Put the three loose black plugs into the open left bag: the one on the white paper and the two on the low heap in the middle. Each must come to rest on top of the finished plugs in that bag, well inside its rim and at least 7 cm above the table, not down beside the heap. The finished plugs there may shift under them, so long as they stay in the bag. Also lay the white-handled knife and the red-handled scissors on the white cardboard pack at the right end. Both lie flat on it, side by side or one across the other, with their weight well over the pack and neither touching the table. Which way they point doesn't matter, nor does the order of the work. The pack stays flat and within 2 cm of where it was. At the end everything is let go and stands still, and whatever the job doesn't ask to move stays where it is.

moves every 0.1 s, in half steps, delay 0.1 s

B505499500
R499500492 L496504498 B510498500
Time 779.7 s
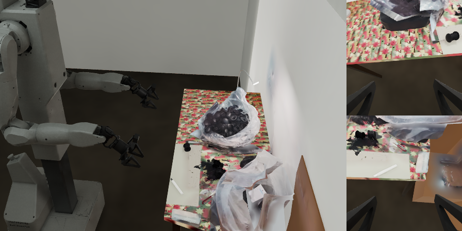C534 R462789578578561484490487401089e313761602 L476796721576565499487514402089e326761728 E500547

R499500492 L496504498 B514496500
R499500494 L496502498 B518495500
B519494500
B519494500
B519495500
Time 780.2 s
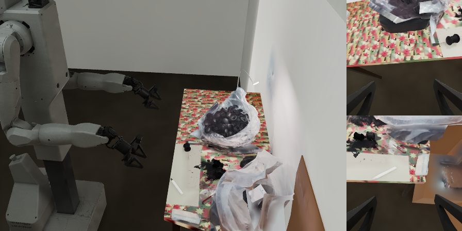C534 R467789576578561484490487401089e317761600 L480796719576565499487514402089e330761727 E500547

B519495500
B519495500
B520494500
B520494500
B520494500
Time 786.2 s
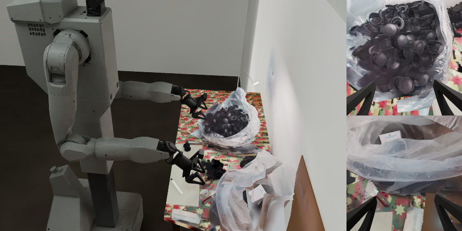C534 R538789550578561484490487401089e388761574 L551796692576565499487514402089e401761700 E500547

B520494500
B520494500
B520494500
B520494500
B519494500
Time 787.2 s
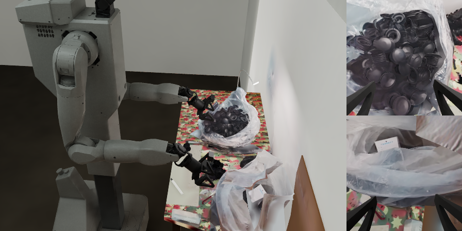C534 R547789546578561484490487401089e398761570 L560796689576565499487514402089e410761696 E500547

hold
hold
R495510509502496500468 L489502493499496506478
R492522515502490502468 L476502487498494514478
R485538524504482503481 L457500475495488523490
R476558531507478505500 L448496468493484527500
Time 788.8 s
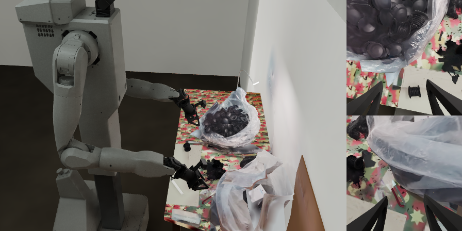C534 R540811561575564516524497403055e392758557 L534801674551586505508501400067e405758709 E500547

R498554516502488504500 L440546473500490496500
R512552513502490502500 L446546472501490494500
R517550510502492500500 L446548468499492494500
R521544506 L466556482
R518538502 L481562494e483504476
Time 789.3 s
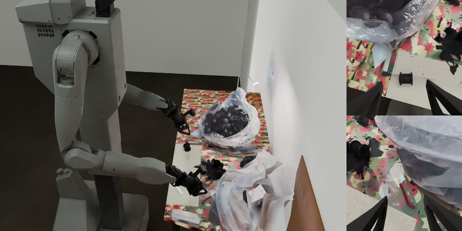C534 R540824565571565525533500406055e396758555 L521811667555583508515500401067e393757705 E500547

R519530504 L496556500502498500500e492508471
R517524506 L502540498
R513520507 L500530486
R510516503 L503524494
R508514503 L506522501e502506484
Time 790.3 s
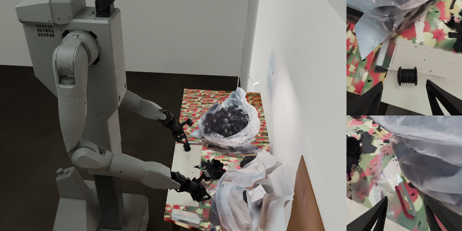C534 R544832565571565525533500406055e403758557 L519827667554583510517501401067e390758699 E500547

R504506503 L506508499
R502502504 L504504498
R502504504 L504502498e499504490
R502504504 L504502498
R502502504 L502504496
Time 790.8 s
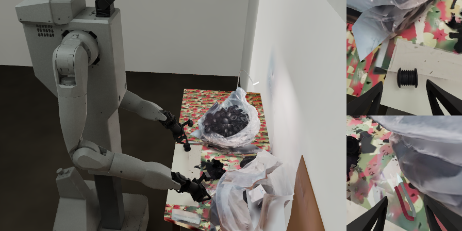C534 R545833565571565525533500406055e404758557 L520827667555583510517501401067e391758699 E500547

L502504498
hold
hold
hold
R500504500
hold
hold
hold
R500504500
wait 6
R500504500
R500504500
R500504500
R500504500
R500504500
R500504500 L500510498
R500504500 L500516498
R500504500 L498516498
R500510500 L500514498
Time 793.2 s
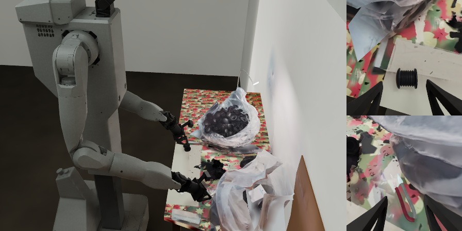C534 R545832565571565525533500406055e405758558 L520829667555583510517501401067e391758698 E500547

R500516500 L502516496
R500516502 L502514498
R500516502 L502514498e498506486
R500518502 L502516498e498506484
R502516500 L499516494
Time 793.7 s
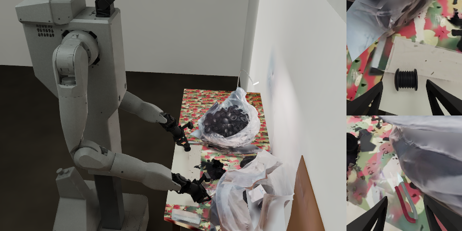C534 R545835566571565525534500406055e405758558 L520832667555583510516501401067e392758697 E500547

R502516500 L500516496
R502516502 L504516500
R502514502 L504516500
R502516502 L502516500
R502518502 L502516500
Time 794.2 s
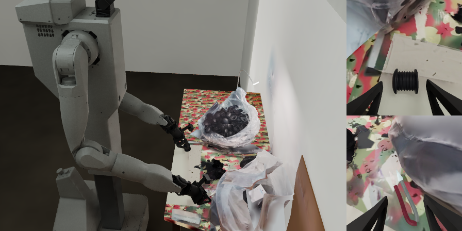C534 R545838566571565526534500406055e407758559 L520835666555583510517501401067e393759696 E500547

R502516502 L502514502
R502512502 L504514500
R502510502 L504516500
R500508500 L504514500
R500508500 L502514502
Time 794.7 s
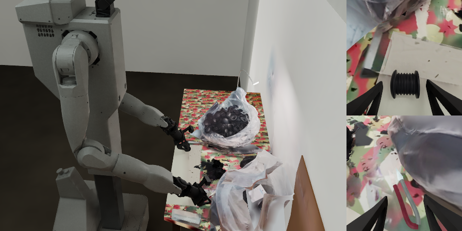C534 R546841566571565526534500406055e409758559 L521838666555583510517501401067e394759695 E500547

R500510502 L504516500
R500510502 L504516500
R500508502 L502510500
R502508500
R502512500
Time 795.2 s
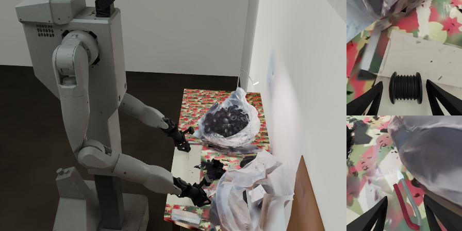C534 R546842566571565526534500406055e409758560 L522841666554583510517501401067e395759695 E500547

R500512500
R500500500 L500500500
R500500500
R498504498
R498504498
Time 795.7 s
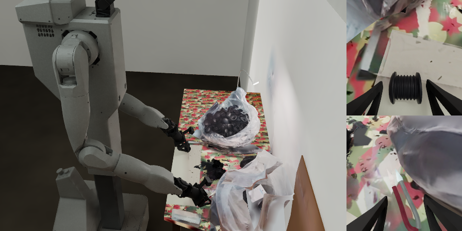C534 R547842566571565526534500406055e410758560 L522841666555583510517501401067e395759695 E500547

R498506498
R498506498500500500460 L500502500500500500460
R498502500500500498460 L500502500500500500460
R498502500500500500460 L500504500500500500460
R500504500500500500478 L500504500500500500467
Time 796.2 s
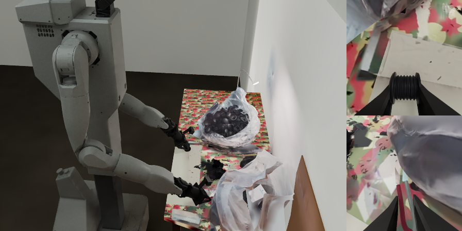C534 R547840566572564526534500406013e410758560 L522840666555583510517501401033e395759695 E500547

R496510497 L500504500500500500468
R496510497 L500504500500500500468
R496510497 L500480500
R496508498 L500454500500504498490
R490496499 L502432498499508494490
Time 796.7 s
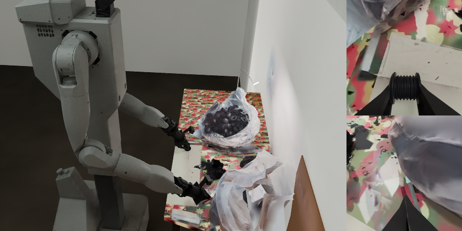C534 R548840566572564526534500406000e410758560 L522837665555583509516500401033e395759696 E500547

R484482500 L502428504501510494490
R478474503 L495434507503512494490
R488480499 L495462507502508496490
R475476495500504498500 L498458504502508496490
R457466491500508498500 L500446504502510496490
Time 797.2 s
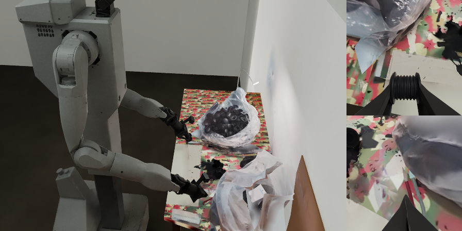C534 R543836567572565525534500406000e404759559 L523821666560580505508500400033e391758702 E500547

R441460493502510496500 L502428502499512492490
R453484498500506500500 L502454504499508494490
R467500492500512500500 L517462508502510498490
R479496478500520496500 L529456509500514500490e539498554
R481488474499526494500 L543440509500518498490e553496568
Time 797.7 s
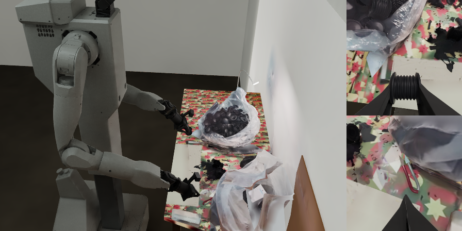C534 R533832562574565517524498403000e391759560 L523809665562579499499500400033e391756709 E500547

R485496496502514496500 L543450519503510494490
R480502498502514498500 L553466522503508496490
R480498484502520496500 L556480511498514502490e570494546
R477496477500524496500 L564480510498518504490e588488562
R485500492502514498500 L556482528504510500490
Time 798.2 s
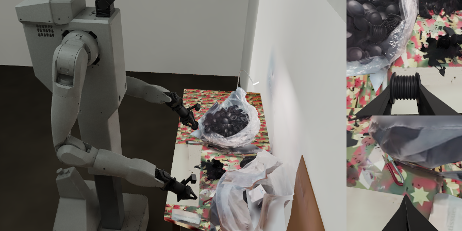C534 R529831556577563501505496400000e385759567 L533800666561579490486498401033e403755719 E500547

R485500492502514496500 L569480534506506497490
R483496480499522494500 L564494514500510504490
R481494474499526494500 L568504510501514508490e597474551
R483500494502514498500 L553498518502508504490e577472555
R485500494502514498500 L568490532504508500490e583468552
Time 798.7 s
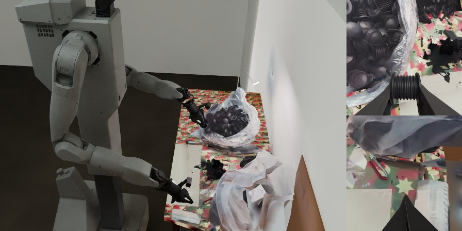C534 R524831550578562487488494401000e381759574 L546799669556581485477498403033e420751728 E500547

R485496480500522496500 L583490536504508500490
R481494472498526496500 L584500528505512505490
R487498492500514496500 L559496519502506502490
R487498492502514496500 L558496517502506502490e570466528
R481498478500522496500 L562504517502510504490e582456532
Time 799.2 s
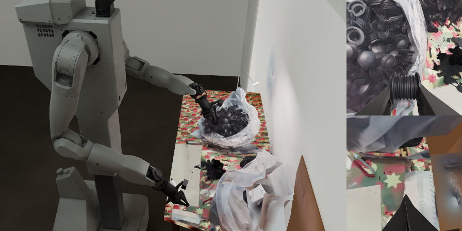C534 R519831545575561474473493404000e379759581 L563796674554582483470500405033e439744736 E500547

R479496472498526496500 L576512527503512510490e596448527
R487498492500516498500e492502503 L575492539504506502490e577458519
R489500491502514498500e493502495 L585480534504506500490e578458513
R489498479498514496500 L573490523502506502490
R484496468496518497500 L563500519502506502490
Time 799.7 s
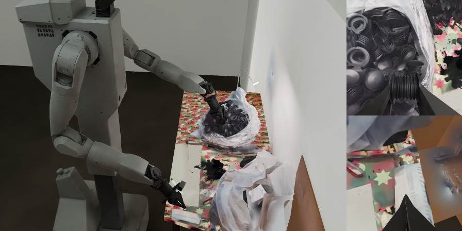C534 R515831541570560461457492410000e378759584 L575799678548586480461500408033e454735740 E500547

R488500485500514496500 L550498512502506502490
R494502499502510498500e495502495 L537502508e545472503
R498508498500506498500e498504482 L523512505e533476506
R499514494 L517512506500502500490
R498516484498504498500 L520506512
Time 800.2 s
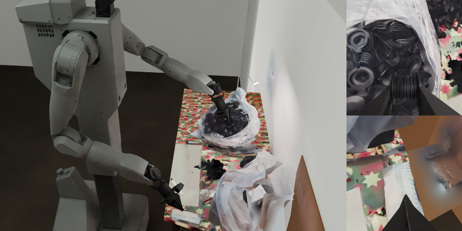C534 R512832538567558454449492414000e378759585 L582801678544587479457500410033e465729739 E500547

R503512492 L511514511
R506510497e506506483 L506514503
R510508499e506506479 L504518502e513492505
R509506495 L504516498e515488504
R507500491 L508502503
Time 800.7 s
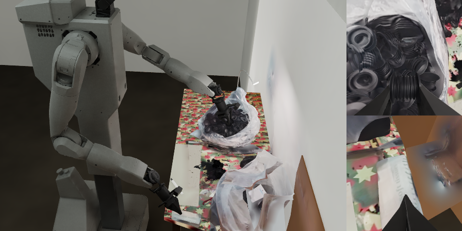C534 R511837537566559453448491415000e378759582 L583805679544587479457500410033e466728739 E500547

R509496495 L515492508
R510494497 L511496509
R510494497 L505502505
R508494497 L502502504
R508494497 L502502504
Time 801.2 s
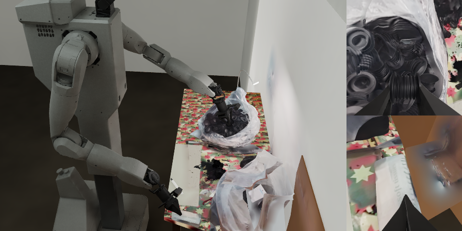C534 R511837537566558453448491415000e378759582 L584805679544587478457500410033e468727739 E500547

R506498497 L502504502
R504500498
hold
hold
hold
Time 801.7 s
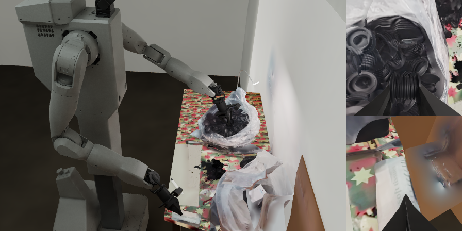C534 R511837536566558453447491415000e378759581 L584805680545587479457500410033e468727739 E500547

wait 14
R507498507502494502540
R514494514502486502540
R525486521502474502539
R527484527502466504518
R529480525503464506506
R531478522503464506500
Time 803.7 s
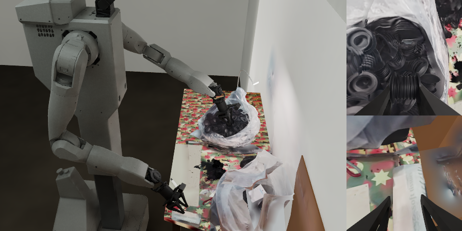C534 R517833542573560468465494407046e378759574 L585805680545587479457500410033e468727739 E500547

R531478522503464506500
R535476524503464506500
R537474524502464504500
R537474522500462504500
R537476522501462506500
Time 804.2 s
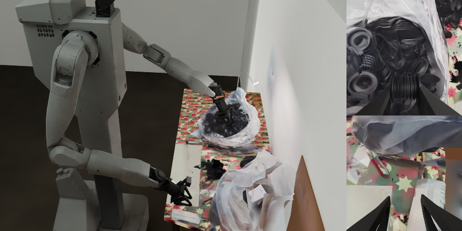C534 R524828550576565495497497400047e380757559 L585805680545587479457500410033e468727739 E500547

R537476520501464506500
R539472520500464504500
R539474522499464506500
R539482520499464506500
R545486519499464506500
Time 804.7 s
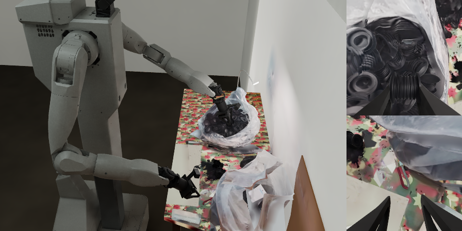C534 R531821559569568522530500405047e389754544 L585805680545587479457500410033e468727739 E500547

R545512509496478502500
R544530499496490500500
R533542504498494502500
R520542514500494502500
R517530510
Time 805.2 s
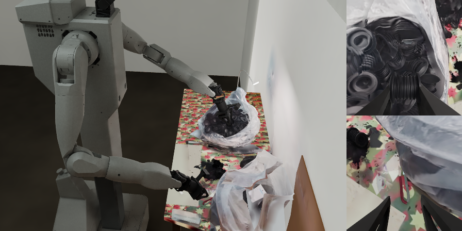C534 R540825561564570532545500411047e402753538 L585805680545587479457500410033e468727739 E500547

R515524504
R513520505
R511518505
R507518507
R507518507
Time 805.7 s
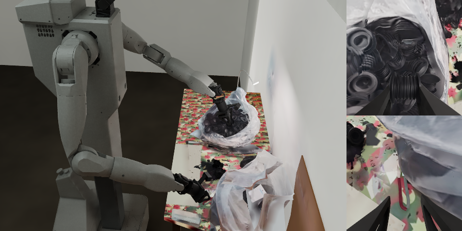C534 R543830561564570532545500411047e407753541 L585805680545587479457500410033e468727739 E500547

R509518507
R507516507
R505510505
R502506504
R500506504
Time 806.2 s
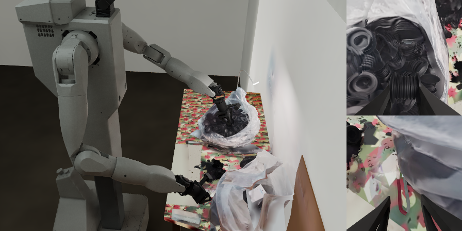C534 R544832561564570532545500411047e409754542 L585805680545587479457500410033e468727739 E500547

R500506504
R500506504
R500506504
R500504502
R500504502
R498504500
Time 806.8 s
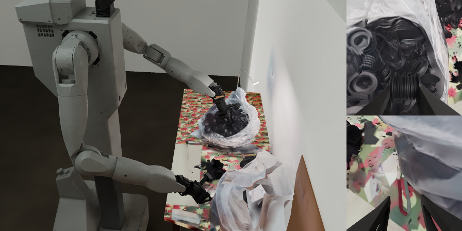C534 R544833562563570532545500411047e409754542 L585805680545587479457500410033e468727739 E500547

hold
hold
R500504500
R500504500
R500504500
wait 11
R500510502 L502506502
R500516502502498502500 L506508503
R500516502 L508510503
R502514500 L506510497
R504516500500498498500 L501512492e512492501
R502516502 L499512492e512492503
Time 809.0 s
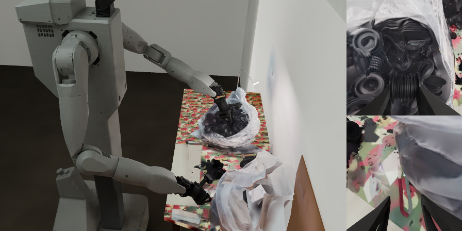C534 R545835562563570534547501412047e411754543 L586806681545587480458501409033e469726739 E500547

R502518500 L504508502
R502516500 L509504507
R502516502500498500500 L504506503
R502516502 L498512498
R504516500 L498516500
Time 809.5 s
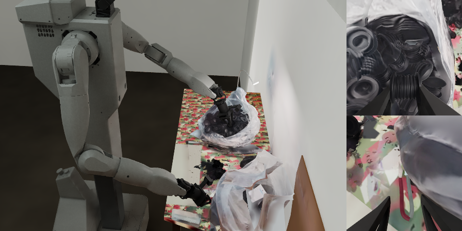C534 R545838563562570535548501412047e412754544 L586808681545587479458500409033e470725739 E500547

R504514500 L498514500e508494503
R502512500 L498516496e510494503
R500512500 L502510500
R500514498 L504510502
R500512500 L498516500
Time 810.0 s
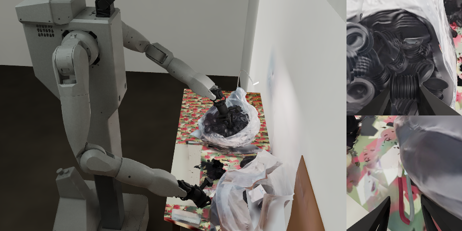C534 R545841563562570535548501412047e414754545 L586810681545587479457500410033e472724738 E500547

R502512500 L498518500
R502510500 L498522500
R502512500 L496522500
R500514500 L497522504
R500500500 L500500500
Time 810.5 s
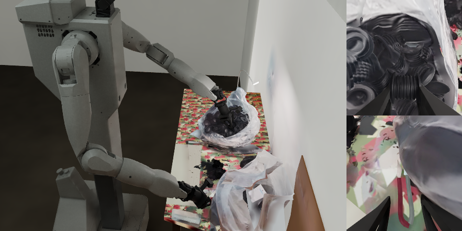C534 R546842563563570535549501413047e415754545 L588810680545586478457499410033e472724737 E500547

R500500500 L500500500
R498504498
R500506498 L498506500
R498508498 L498506500
R496510497 L498506500
R496512497 L498506500
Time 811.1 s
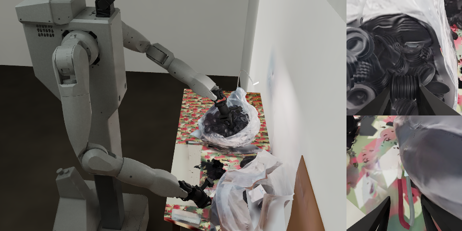C534 R546842563562570535549501413047e416754545 L588810680545586478457500410033e472724737 E500547

R496514497 L498504500
R496514498 L498504500
R496516498 L500504500
R500500500500500500500 L500504500
hold
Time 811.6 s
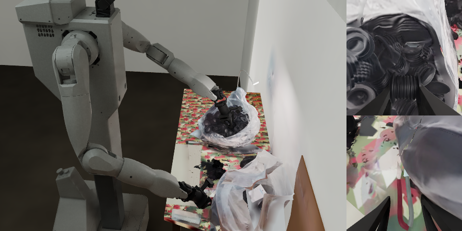C534 R547842563563569536549501413047e416754545 L588810680545586479457500410033e472724737 E500547

R498504498
R500504498 L500504500
R498506496 L500504500
R496506497
R498506496500500500460 L500504500498500500522
R498504498500500500460 L500504500498500500522
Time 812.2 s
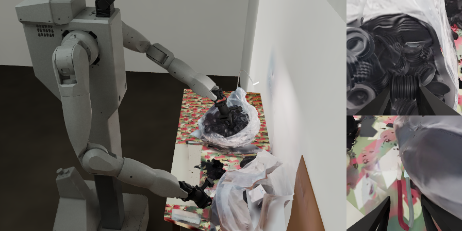C534 R547842563562569536549501413040e416754545 L588810680545586479457500410033e472724737 E500547

R500502500500500500467 L500504500498500500519
R500502500500500500479 L500504500
R500502500500500500479 L500482500500502500500
R500504500500500500479 L498458500500504500500
L500434500500514498500
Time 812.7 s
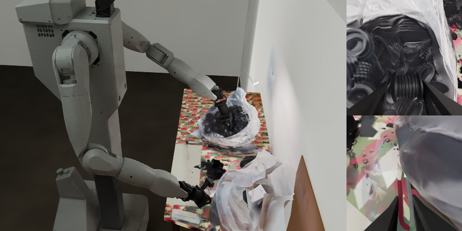C534 R547842563562569536549501413022e416754545 L587809679545586478456500410053e472723738 E500547

L503426506500522498500
L509420509500524496500
R488482501 L509426493500528496500
R478462501 L499440472498534496500
R455458497500504498490 L493468457498532496500
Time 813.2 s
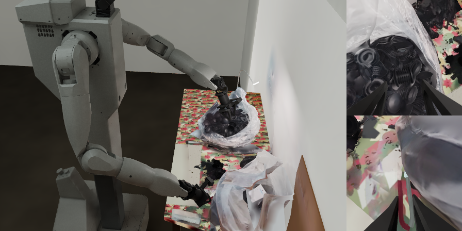C534 R546839565562569536550501413022e413754545 L586793679540586468439500421053e474715747 E500547

R438466485498512498490 L491484445498528496500e526478497
R426478489498512500490 L489498445500524498500e525486489
R436496488500518502490 L486506435498526498500
R455504477500524500490 L491508429498526496500
R467504476500526498490 L486518431498526498500
